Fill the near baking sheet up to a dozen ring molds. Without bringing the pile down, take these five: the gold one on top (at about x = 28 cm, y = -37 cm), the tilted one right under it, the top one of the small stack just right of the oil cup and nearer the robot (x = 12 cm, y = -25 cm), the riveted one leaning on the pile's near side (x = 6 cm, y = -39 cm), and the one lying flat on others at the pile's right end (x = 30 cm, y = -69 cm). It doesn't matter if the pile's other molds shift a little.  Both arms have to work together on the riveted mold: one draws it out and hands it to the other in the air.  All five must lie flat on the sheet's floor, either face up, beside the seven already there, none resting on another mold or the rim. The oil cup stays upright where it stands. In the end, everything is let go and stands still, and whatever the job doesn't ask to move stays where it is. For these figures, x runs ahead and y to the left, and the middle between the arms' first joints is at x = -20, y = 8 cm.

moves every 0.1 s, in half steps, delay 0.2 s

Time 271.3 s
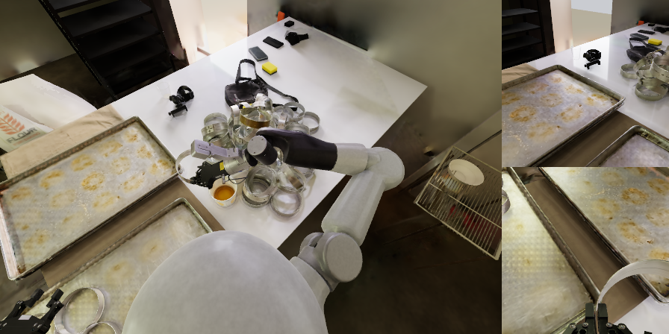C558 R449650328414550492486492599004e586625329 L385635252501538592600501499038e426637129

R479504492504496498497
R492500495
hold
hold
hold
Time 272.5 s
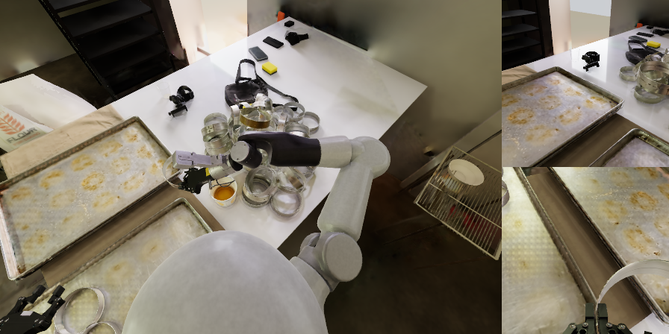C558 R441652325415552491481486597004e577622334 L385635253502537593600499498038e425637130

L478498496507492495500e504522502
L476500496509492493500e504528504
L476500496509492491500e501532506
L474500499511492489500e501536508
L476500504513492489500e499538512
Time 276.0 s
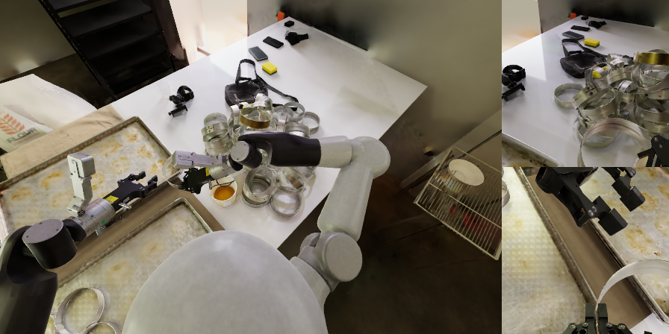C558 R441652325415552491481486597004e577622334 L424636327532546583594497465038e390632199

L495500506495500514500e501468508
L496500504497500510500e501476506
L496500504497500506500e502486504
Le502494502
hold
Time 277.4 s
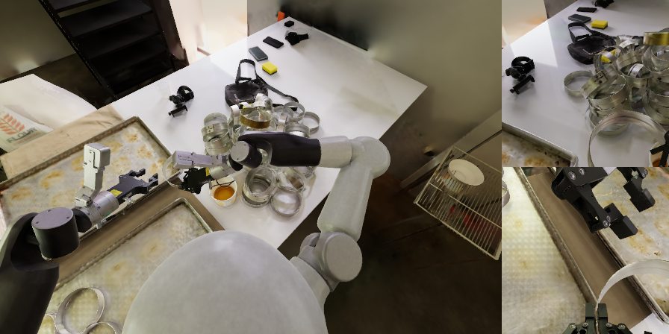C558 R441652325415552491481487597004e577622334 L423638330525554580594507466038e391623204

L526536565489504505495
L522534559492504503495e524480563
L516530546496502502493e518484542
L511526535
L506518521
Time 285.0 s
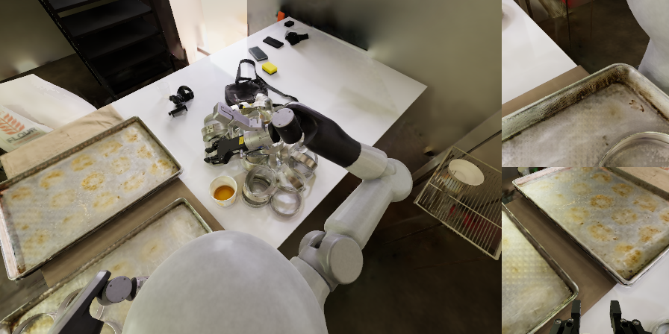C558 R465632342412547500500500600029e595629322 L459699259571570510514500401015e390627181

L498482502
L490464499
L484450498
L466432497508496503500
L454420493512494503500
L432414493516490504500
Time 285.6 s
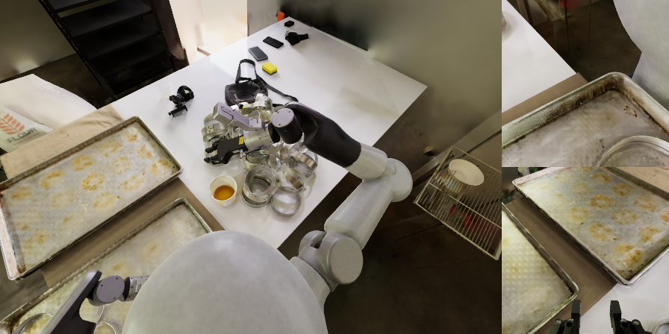C558 R465632342412547500500500600029e595629322 L457691258571569510513500401015e391625177

L418414492520486504500
L404420496518476500500
L395424502515468495500
L389434509509460493506
L386438515507454489506
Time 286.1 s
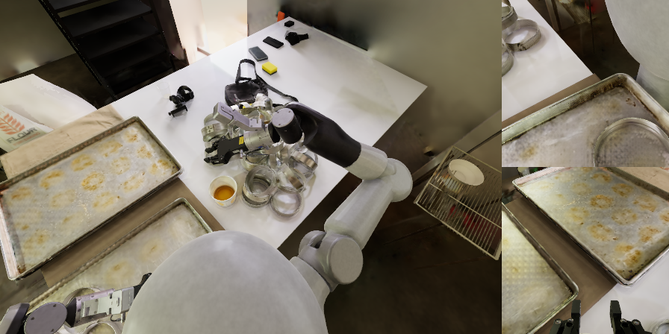C558 R465632342412547500500500600029e595629322 L439671256568568527526512404015e397623160

L384442517505450486508
L382444514503448486505
L382442514503448486506
L382442514505448486500
L382442514505448486506
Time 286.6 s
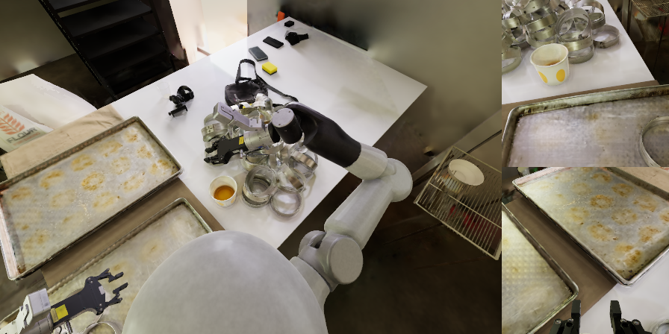C558 R465632342412547500500500600029e595629322 L408655260556558559567509427026e403625150

L384444515503450486505
L398450512503456488506
L415456510503464490500
L441466506503476494500
L461476506502484496500
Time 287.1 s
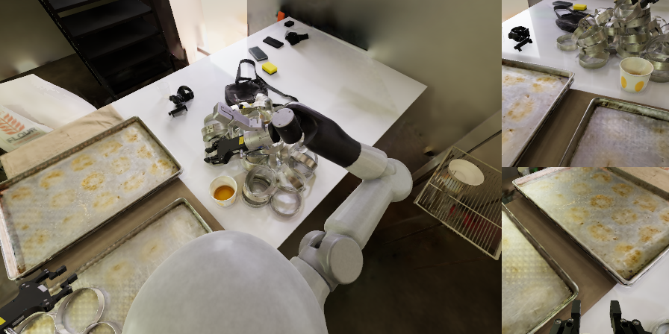C558 R465632342412547500500500600029e595629322 L383644263536552578590502457033e404625148

L481488504502492498500
L494494501
L498496502
L498496500
L498496500
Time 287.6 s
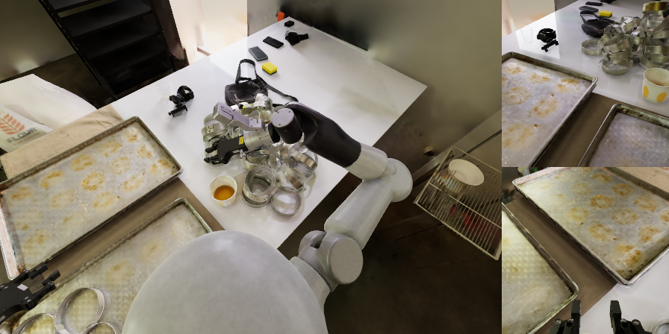C558 R465632342412547500500500600029e595629322 L376641263529550581594500467034e404625149

L498496500
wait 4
Re498498502
R500500502e498498502
Re498498502
R498498502e498498504
R496498502500502498500e496496504
R496498504e496496504
R496496502500502500500e498496504
R496494504e498496502
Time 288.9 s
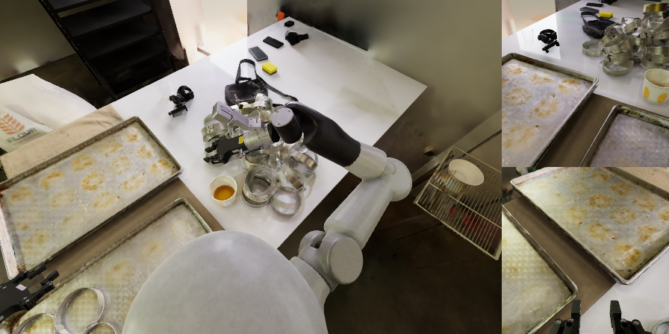C558 R465632343412547501501500600029e594629322 L376640263529550582594500467034e404625149

R495496506500504500500e498494502
R497496506500504498500e498490502
R497494506502504498500e498488502
R497490510502506498500e498486500
R499490512502506498500e500484500
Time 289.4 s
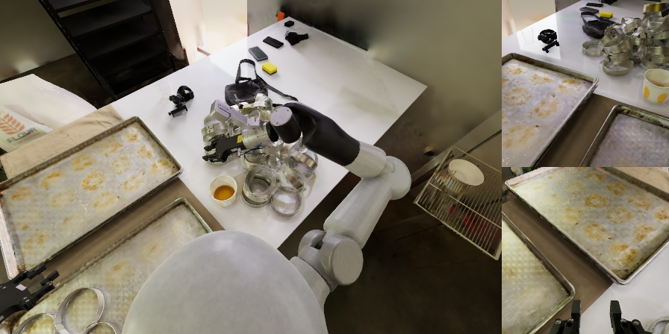C558 R464631344412548504504500600029e594628323 L376640263529550582594500467034e404625149

R501486512504506500500e502484498
R505484515504508500500e502484496
R506482517504508498500e503482494
R508482521506510499500e505480494
R512482525506512499500e507484493
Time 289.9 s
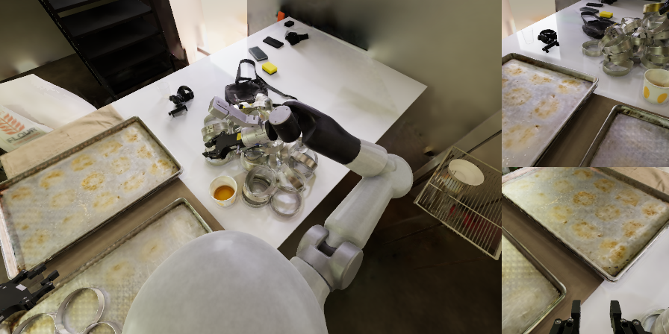C558 R465630347414550509510499599029e594625323 L376640263529550582594500467034e404625149

R516482526504512498500e507486491
R519484528504512498500e509486489
R523486532504514500500e511488487
R527482533504516500500e514490485
R529478533504516500500e514492485
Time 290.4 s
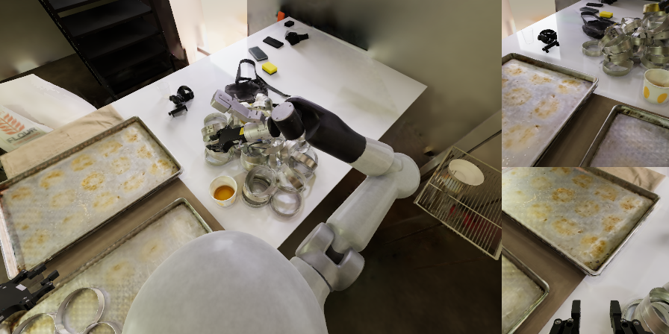C558 R468629353417551520521496598029e595622321 L376640263529550582594500467034e404625149

R533480535502516500500e514494485
R536484538500518502500e516498483
R540484538502518502500e518500482
R542484538502518502500e518504480
R543484536500518504500e518506480
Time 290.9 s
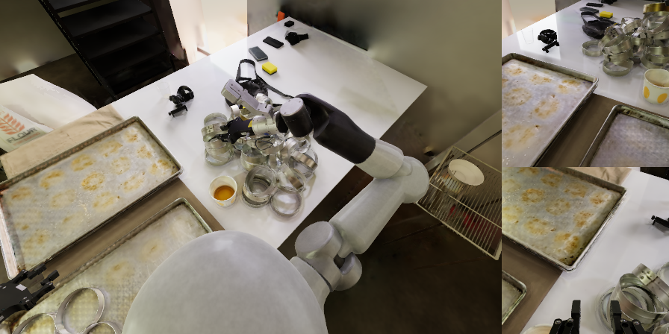C558 R476626362420552532535496594029e599621317 L376640263529550582594500467035e404625149

R545486535497518506500e518510480
R547488535497518506500e518514480
R545490533497516506500e516516481
R543492530495516508500e514518483
R541494528495516508500e514520485
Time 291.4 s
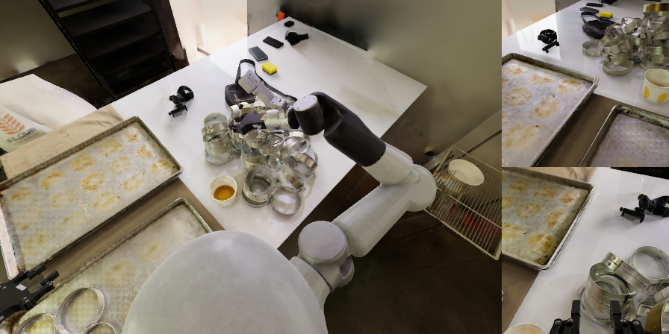C558 R488625371425550543550499587029e603623312 L376640263529550582594500467035e404625149

R540496524495514508500e512522485
R536498522495512508500e509524487
R532500519493512509500e507526489
R528502517493510509500e507526493
R525502515495508508500e505526492
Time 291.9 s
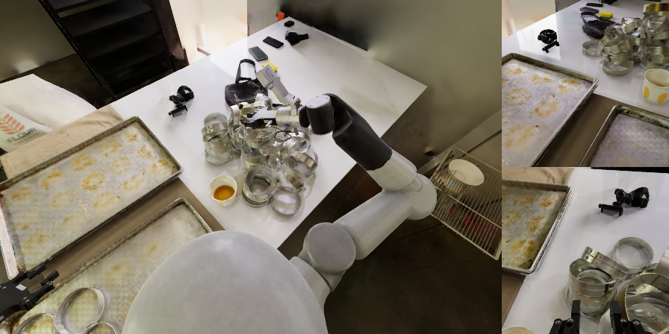C558 R496626377428549549558506581029e605628309 L376640263529550582594500467035e404625149

R521502514495508508500e503524494
R517504512493508507500e502522496
R515506510493506507500e500522498
R511506507495504508500e500522498
R510504505495504506500e500520500
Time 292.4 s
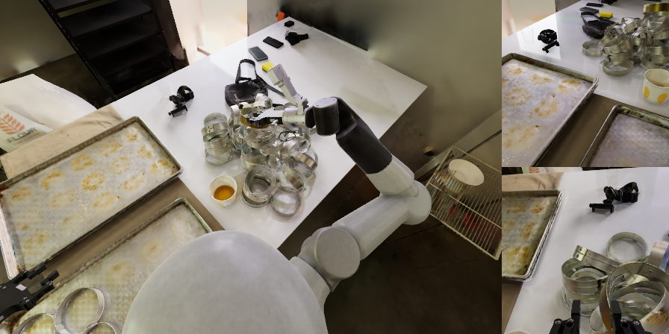C558 R501628380428548551563515576029e606634308 L376640263529550582594500467035e404625149

R506502505495502506500e498516500
R504502504496502504500e498512502
R504504504e498510500
R502502502498502504500e500508500
Re500506498
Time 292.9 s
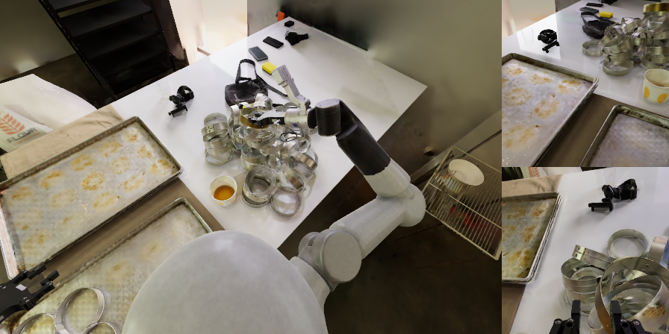C558 R502629381427547550564520574029e606638308 L376640263529550582594500467035e404625149

Re500504498
hold
hold
hold
hold
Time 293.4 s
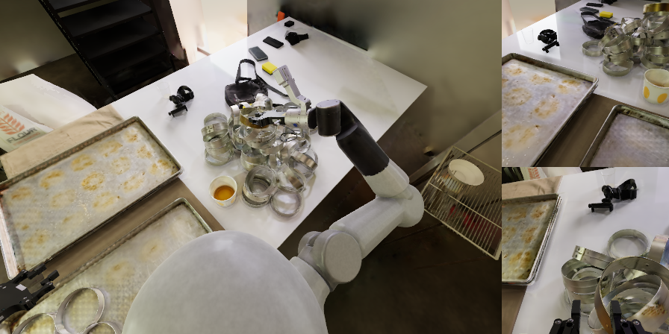C558 R502629381427546550564522573029e605638308 L376640263529550582594500467035e404625149

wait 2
R493508505497500494500
R485516513493500489500
R468526519491498485500
R461534524490498483500
R462536520491498487500
R466532515495498493500
R477524510
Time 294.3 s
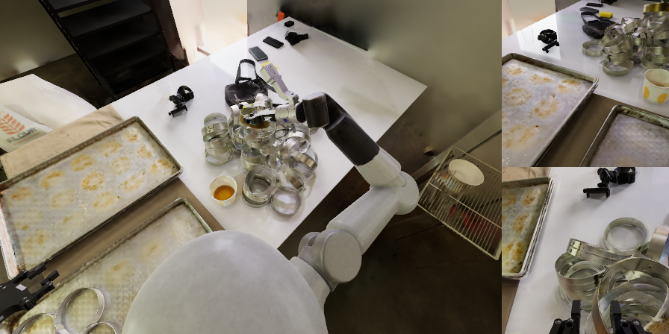C558 R497634385432556547566520572029e601634315 L376640263529550582594500467035e404625149

R485518505
R494510503500500500470
R498504502500500500470
R498502500500500500482
hold
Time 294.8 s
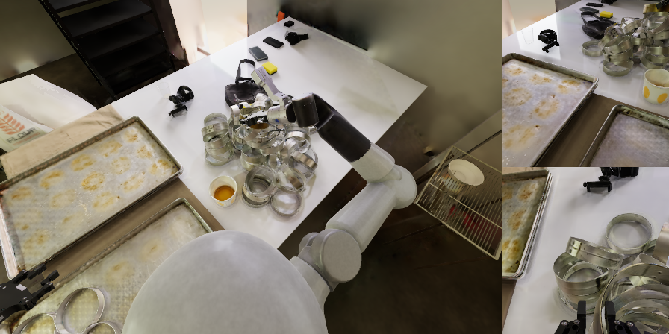C558 R493638387433558546567520572011e598632318 L376640263529550582594500467035e404625149

hold
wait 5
R500492500502500498498
R500486500504498498498
R498464498512492499498
R496444496520488500498
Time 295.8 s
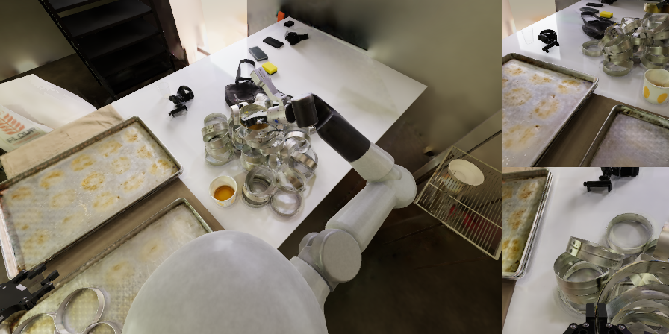C558 R493638387433558546567518572003e598632318 L376640263529550582594500467035e404625149

R493422493528482503498
R489410491536476504498
R474418479536472506498
R459432468531470507498
R435460447521468508498
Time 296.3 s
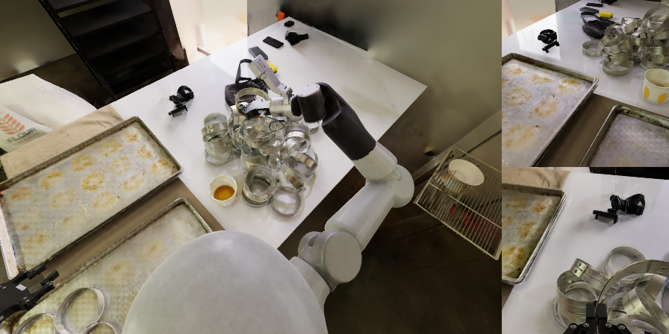C558 R491623386426547548555501584003e598631319 L376640263529550582594500467035e404625149

R420480432513466507498
R410506419505466507498
R406520414503468506498
R413536409500472502498
R421546406498478498498
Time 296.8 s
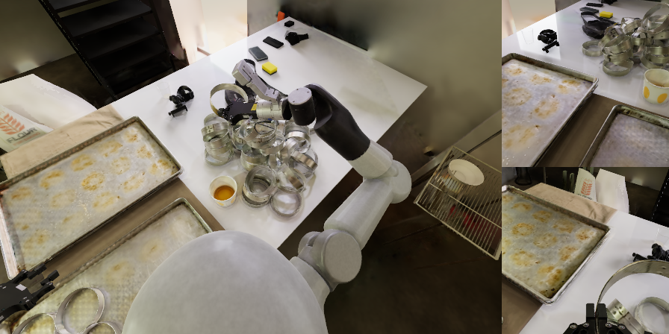C558 R470617369410534529527490596003e595629322 L376640263529550582594500467035e404625149

R431558407498484496498
R439568403497488494498
R444574400495492493498
R446574398495492493498
R446576398495492491498
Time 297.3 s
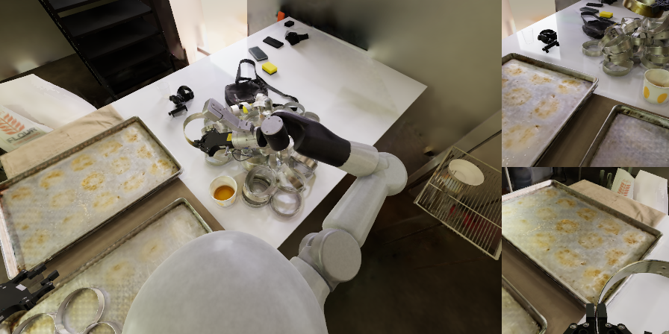C558 R453631346409537518516492598003e589627327 L376640263529550582594500467035e404625149

R446576400495494491498
R444576396495492491498
R446578394495490491498
R446578396495492491498
R446578396495492491498
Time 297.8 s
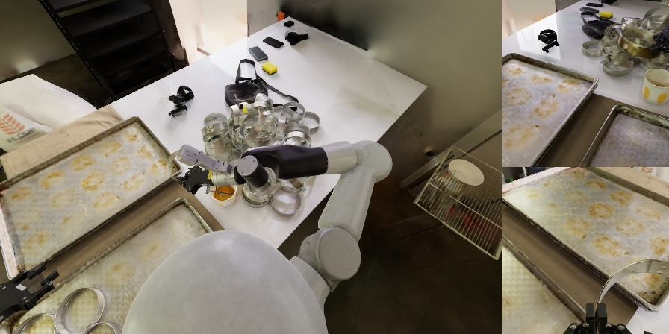C558 R440648325410542513512495599003e577624333 L376640263529550582594500467035e404625149

R446578394495490491498
R448578394495490491498
R448578396495492491498
R446576398495494491498
R447572406497494494498
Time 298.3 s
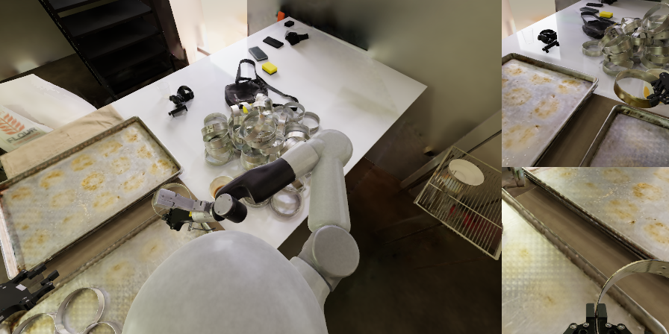C558 R427667301413548507507498600003e551625341 L376640263529550582594500467035e404625149

R448568412496494496498
R455558429
R462548442
R472532461
R481520472
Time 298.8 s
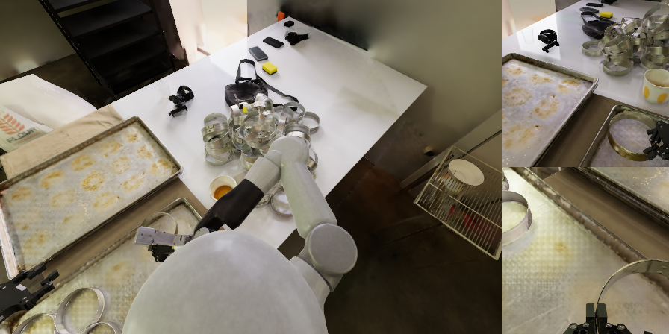C558 R414683282414551504505500600003e524632338 L376640263529550582594500467035e404625149

R491508489
R496502496
hold
hold
hold
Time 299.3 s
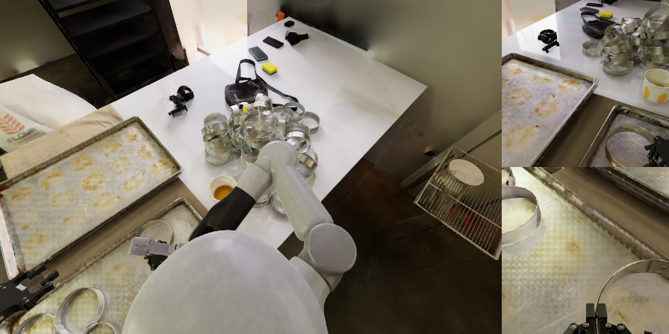C558 R411686277414552503504500600003e517636336 L376640263529550582594500467035e404625149

hold
R500512498
R500524498
R502546496
R502558496
R502550496
R502532496
R502518498500500498514
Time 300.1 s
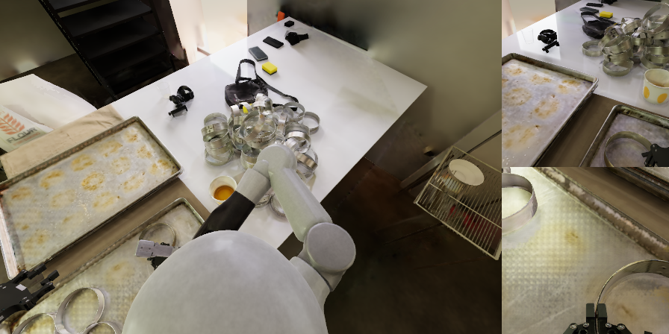C558 R411694277414551504504500600003e516639335 L376640263529550582594500467035e404625149

R506516499500500496514
R506512499500498496511
hold
hold
hold
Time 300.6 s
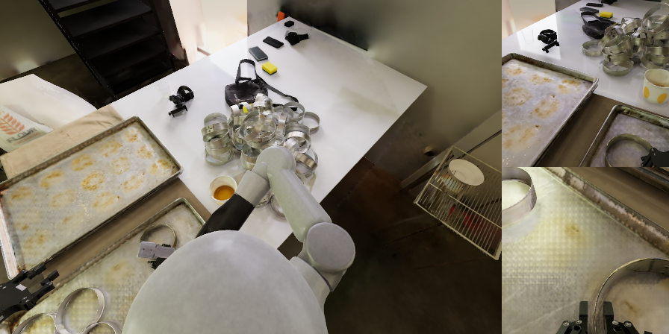C558 R411697277414551503504500600015e516641335 L376640263529550582594500467035e404625149

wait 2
R504494500
R504484500
R507462507
R511442511502500502500
R521426532508498503500
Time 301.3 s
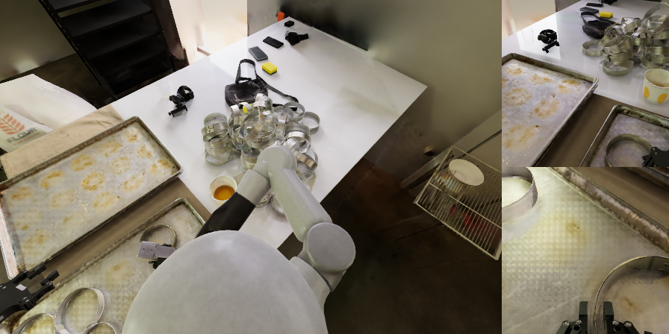C558 R412695277415553503503500600015e519638336 L376640263529550582594500467035e404625149

R531418549514496503500
R541412574518496504507
R548414587522494504507
R550414599523494506509
R550414599523496506506
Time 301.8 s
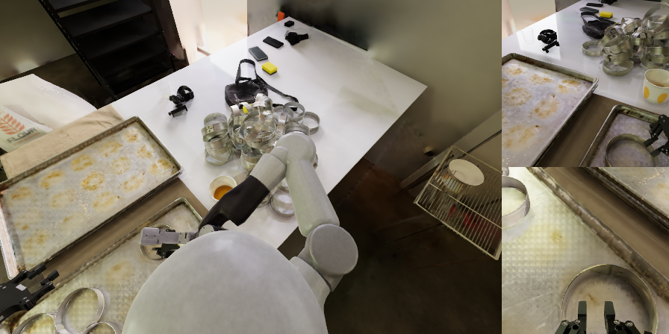C558 R420679288415552504499490599019e532628340 L376640263529550582594500467035e404625149

R552414602524496504508
R554412600524494504505
R558414602528494505507
R562420601530494503505
R571428596532492499507
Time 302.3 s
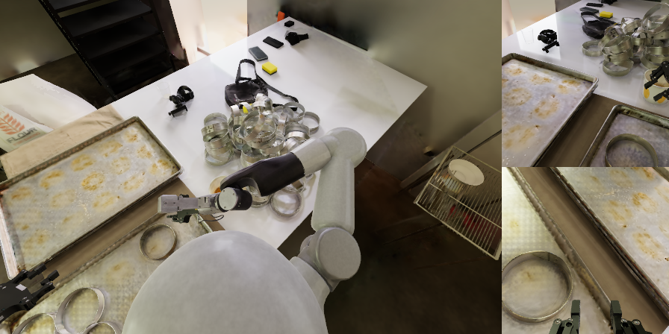C558 R434661311414550508491470595031e563620338 L376640263529550582594500467035e404625149

R577432596536490498500
R583436595541488496506
R587440593541486494500
R587442591541486494506
R589440591543486494500
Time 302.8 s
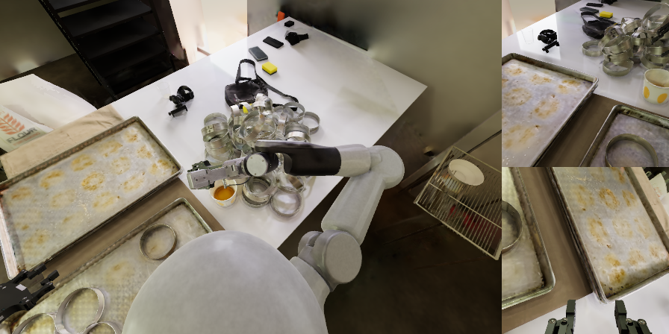C558 R454646333415551513477442578040e588625327 L376640263529550582594500467035e404625149

R590442589543486494506
R589442591543486494500
R592452588541486492506
R594458586541488492500
R599474580537490490500
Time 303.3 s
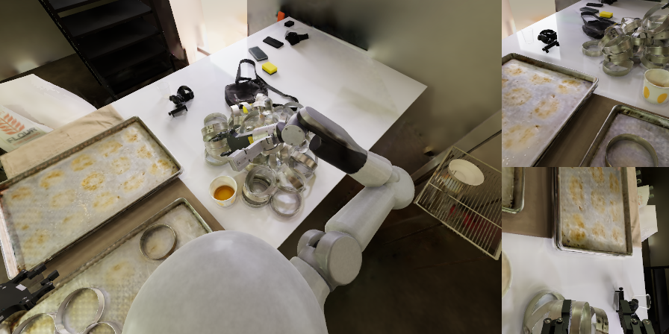C558 R476634355416552519461420546048e599634318 L376640263529550582594500467035e404625149

R605486575535492487500
R610502569534494485500
R614512568532496485500
R601514558525498486500
R589512551523498488500
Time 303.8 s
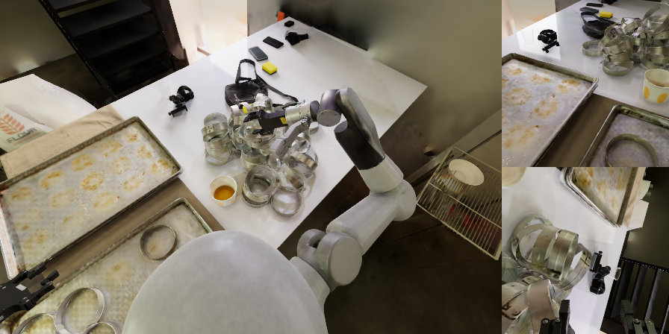C558 R502631373421554528448416514051e603639312 L376640263529550582594500467035e404625149

R563508534517498490500
R544504524511500493500e512490483
R519500510506500497500e509486487
R510508505
hold
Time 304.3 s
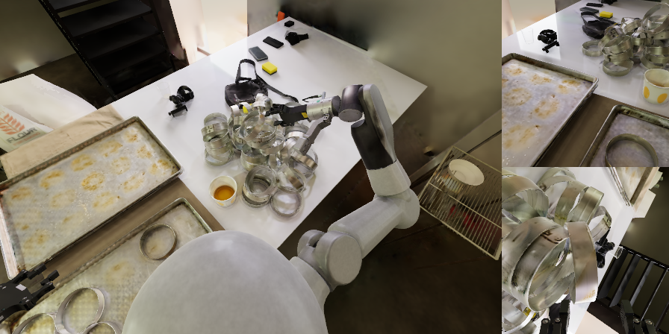C558 R519633383424556535441419500051e606641307 L376640263529550582594500467035e404625149

hold
hold
R491506507
R481512510500500496500
R466526517497500494500
R458532522497498494500
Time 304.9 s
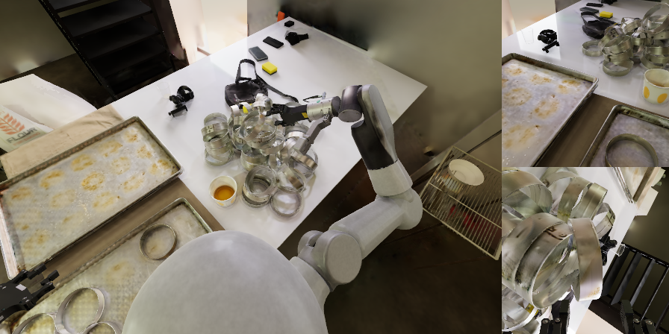C558 R518635384426557535439420500051e606640308 L376640263529550582594500467035e404625149

R460536520497498494500
R466530517
R477522510
R485514505
R494506503500500498460
